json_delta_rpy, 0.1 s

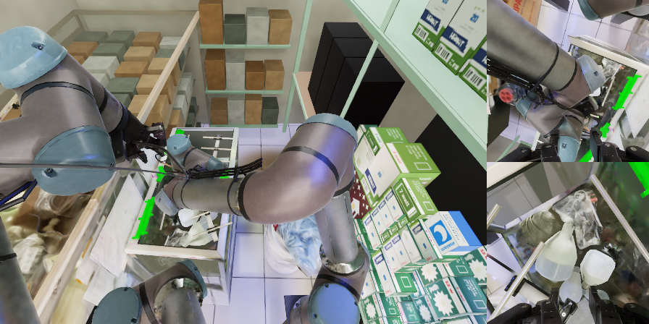R 436 160 55, 0 0 -100, 58 81 0, 36. L 279 172 483, 37 -13 -92, -24 94 -24, 36. Camera -110 -31 894, 66 -2 -75, -2 -100 1

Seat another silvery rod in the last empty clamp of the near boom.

{"right": {"position": {"x": 1.3, "y": 17.2, "z": -1.7}, "rotation": {"roll": 0.0, "pitch": 0.0, "yaw": 6.0}}, "left": {"grip": 0.41}}
